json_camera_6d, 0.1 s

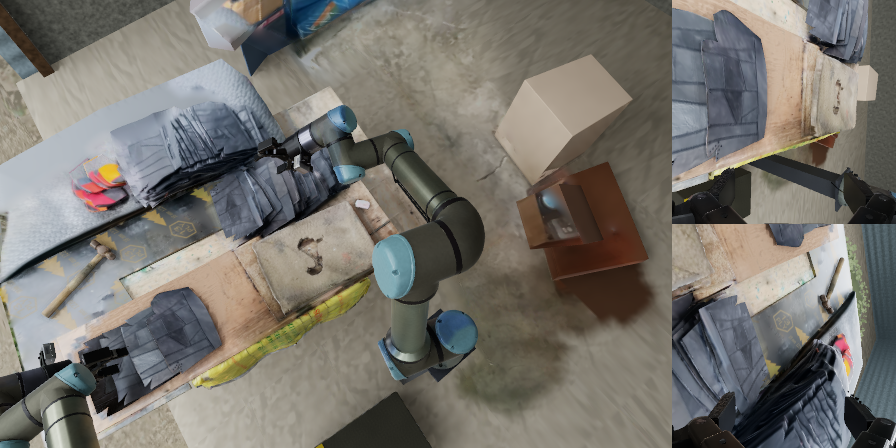R -210 -179 1287, -77 30 57, -64 -30 -71, 87. L -544 346 1088, 67 -8 74, 53 -65 -55, 88. Camera 1372, 0 -42 -91
{"right": {"position": [-0.210, -0.179, 1.287], "rotation": [0.047, 0.906, -0.421, -0.642, -0.296, -0.707], "gripper": 0.087}, "left": {"position": [-0.544, 0.346, 1.088], "rotation": [-0.522, -0.758, 0.390, 0.532, -0.647, -0.546], "gripper": 0.088}}

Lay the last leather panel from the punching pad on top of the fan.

{"done": true}
